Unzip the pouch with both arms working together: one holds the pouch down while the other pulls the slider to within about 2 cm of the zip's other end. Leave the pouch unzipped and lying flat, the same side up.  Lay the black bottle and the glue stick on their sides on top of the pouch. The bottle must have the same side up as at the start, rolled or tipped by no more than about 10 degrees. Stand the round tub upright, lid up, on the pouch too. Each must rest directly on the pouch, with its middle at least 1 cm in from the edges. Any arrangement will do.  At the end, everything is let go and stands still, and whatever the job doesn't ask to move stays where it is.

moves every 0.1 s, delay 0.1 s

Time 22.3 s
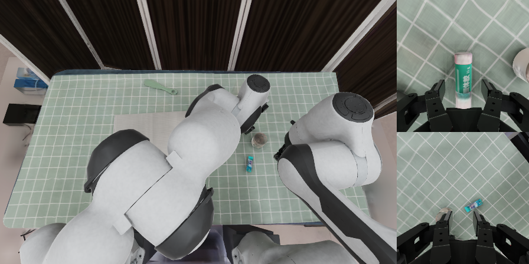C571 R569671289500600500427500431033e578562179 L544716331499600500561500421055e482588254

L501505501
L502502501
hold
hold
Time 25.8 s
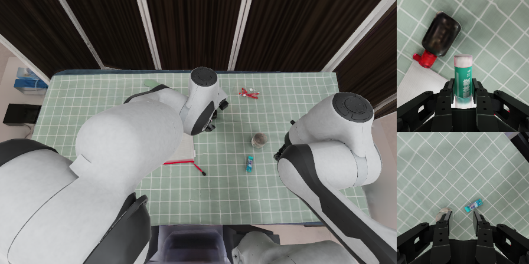C571 R569671289500600500427500431033e578562179 L503701326500600500561500421025e458566245

L475499496
L461499494
L475497496
L481499496
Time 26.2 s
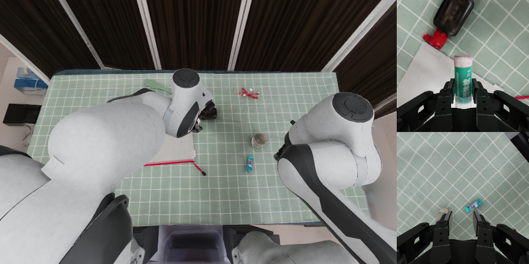C571 R569671289500600500427500431033e578562179 L491700325500600500561500421025e453564243

L476500496
L461500495
L475497496
L481498496
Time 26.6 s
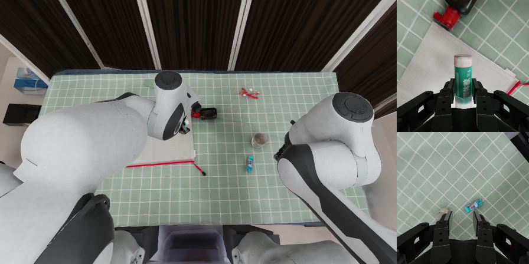C571 R569671289500600500427500431033e578562179 L480700324500600500561500421025e449561242

L476500495
L461500494
L475498496
L481499496
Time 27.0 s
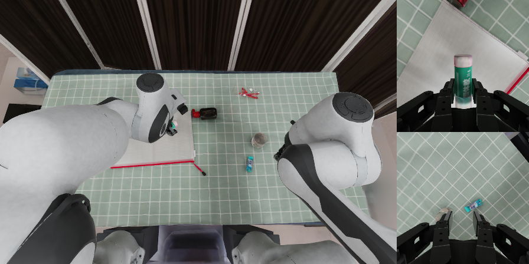C571 R569671289500600500427500431033e578562179 L469700322500600500561500421025e444560240

L476502496
L462503495
L476499497
L489509497
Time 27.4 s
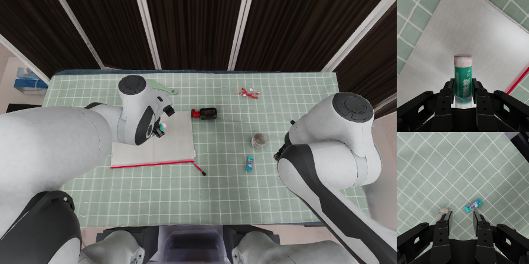C571 R569671289500600500427500431033e578562179 L458701321500600500561500421025e442560241

L491520497
L484525497
L487517499
L496506500
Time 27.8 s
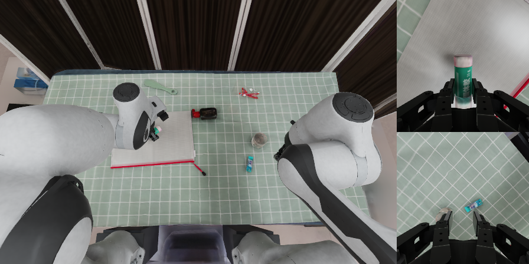C571 R569671289500600500427500431033e578562179 L453709320500600500561500421025e443561244

L499507500
L500510500
L500512500
L501509501
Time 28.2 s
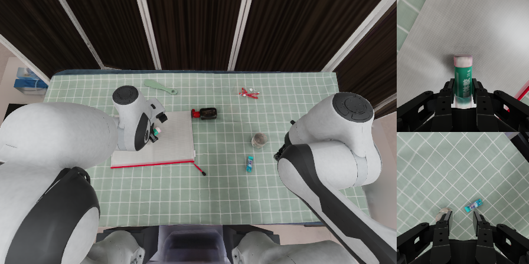C571 R569671289500600500427500431033e578562179 L453713320500600500561500421025e444563246

L500506501
L500506501
L500507500
L501507500
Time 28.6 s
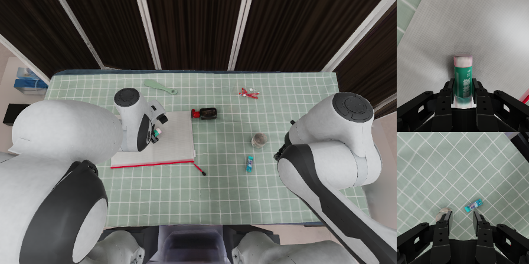C571 R569671289500600500427500431033e578562179 L452716320500600500561500421025e446564249

L500504501
L500501501
hold
hold
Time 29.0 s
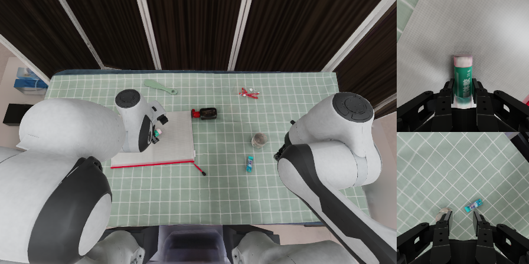C571 R569671289500600500427500431033e578562179 L453717320500600500561500421025e446565250

hold
L500499500500500500524
L500498500500500500524
L500498500500500500524
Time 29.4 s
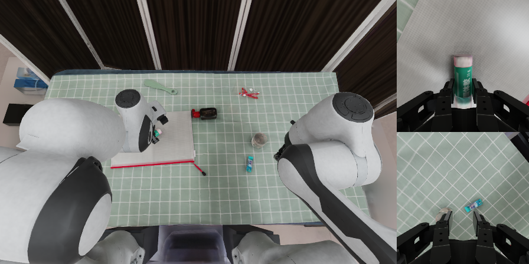C571 R569671289500600500427500431033e578562179 L453716320500600500561500421033e446565250

L500498499499500500517
L500499499499500500508
hold
hold
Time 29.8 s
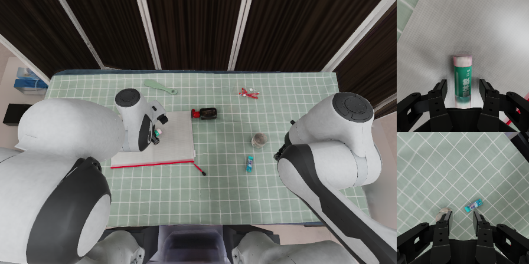C571 R569671289500600500427500431033e578562179 L453716320500600500561500421049e446564249

hold
hold
R500506506500501500540 L501485500500500500536
R499511511500503500540 L502470501500500500536
R498515515500504500540 L513467505500504500533
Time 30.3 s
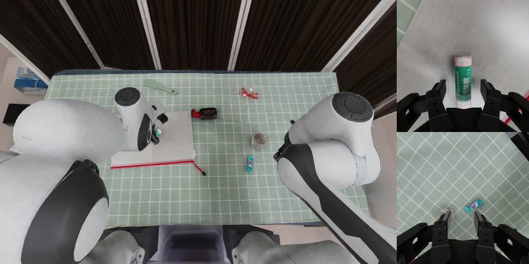C571 R570673291500600500426500433046e577561182 L453710321500600500561500421061e445563247

R497514515500504500540 L522477509500507500524
R499512513500504500530 L525487511500507501515
R499512513500504500521 L527492513500507501507
R498513513500504500512 L528495514499508500500
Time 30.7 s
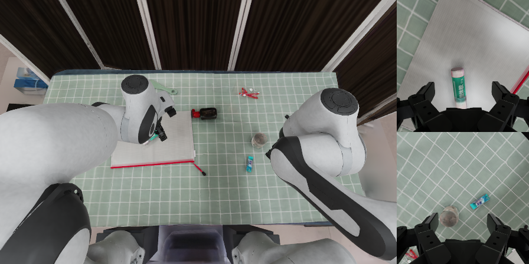C571 R569678296501600500422500438084e575557193 L463702324500600500552500414085e444561242

R498513513500503500500 L530498514499508500500
R499513513500503501500 L531499515500507500500
R499513514500504501500 L531498516500508500500
R499513513500504500500 L530499515499508500500
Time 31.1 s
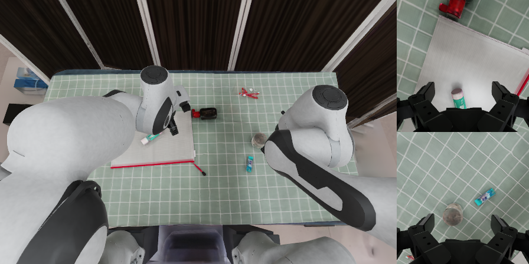C571 R569683301500600500419500442085e572555203 L476700330500600500541500409085e449563245

R498514513500504500500 L531499515499508500500
R498514513501504500500 L531498515500508500500
R499513513500504500500 L531498514500508500500
R499513512500504500500 L530499515500508500500
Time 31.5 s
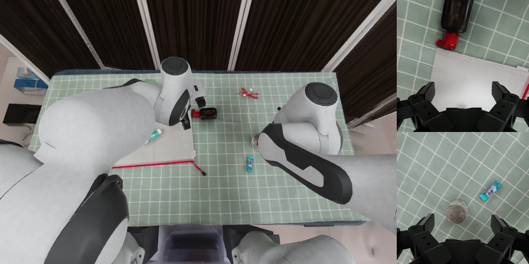C571 R568688306501600500415500447085e567554213 L490699336500600500529500404085e454566249

R499514513500504500500 L530499516499508500500
R500514512500503500500 L530499515499508500500
R499514510500503500500 L530499514499507500500
R499512510501503501500 L526501512500506500500
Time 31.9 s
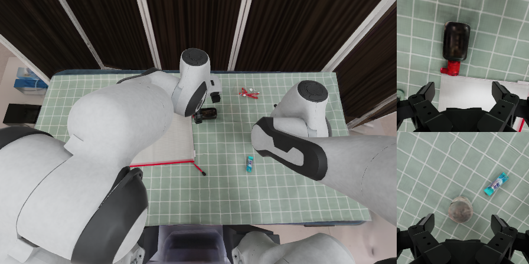C571 R567693311501600499413500451085e562555222 L502698341500600500518500402085e458571253

R500511507501503501500 L521502511500506500500
R501510506 L517502509500505500500
R500507505500501500500 L513501507499503500500
R500507503 L510504505499502500500
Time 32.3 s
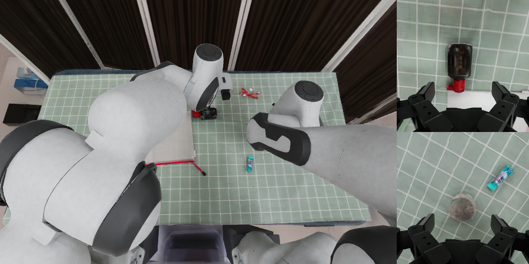C571 R567697313500600500411500454085e558556228 L510698345499600500511500401085e462574256

R501506502500501500500 L507507503500502500500
R501506501 L506508503
R500506502 L506507503500502499500
R500506502 L506506503
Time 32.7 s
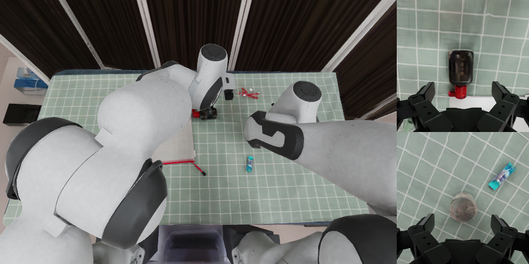C571 R567699313500600500411500455085e556556230 L512701346499600500509500400085e463576257

R500506501500501500500 L506507503
R500505501 L506506503500501499500
R500503501 L504503502
R501502501 L502502501
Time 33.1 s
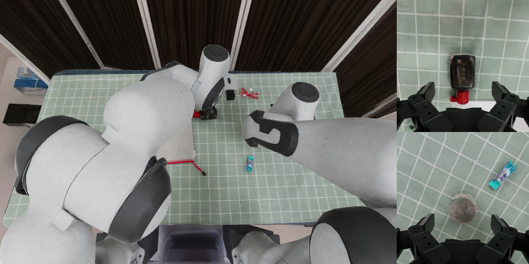C571 R567700314500600500410500456085e555557232 L513702347499600500507500400085e464578258

hold
hold
hold
hold
hold
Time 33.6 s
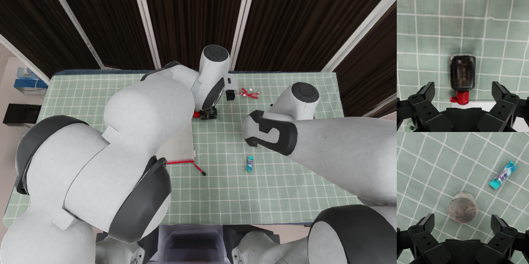C571 R567701314500600500410500456085e554557232 L513702347500600500507500400085e464578259

hold
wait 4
R499510499 L499509500
R499521497 L498518500
R499528498 L499524501
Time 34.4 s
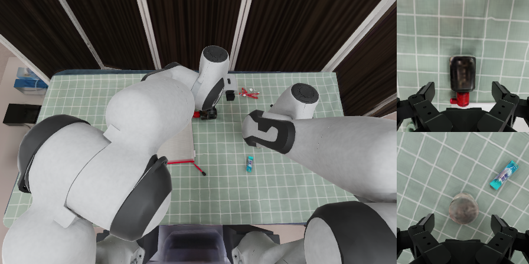C571 R567705313500600499410500456085e552558236 L513706347500600500507500400085e465579260

R499523500 L500520501
R499515502 L500513501
R500512501 L500509500
R500508501 L500507500
